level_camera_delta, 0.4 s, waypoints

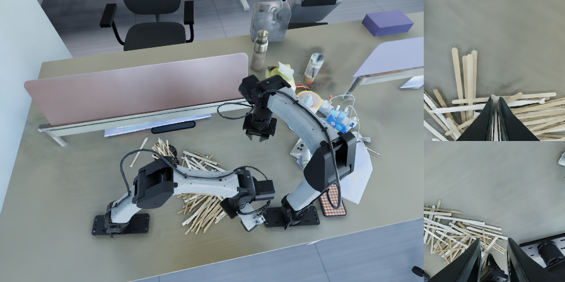R 148 704 444, 0 100 0, 96 0 -27, 30. L 71 865 237, -4 100 0, -78 -3 -62, 7. Camera 896, -1 85 52, 100 1 0

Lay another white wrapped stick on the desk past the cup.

R500500500500500500500 L361417532501473495497
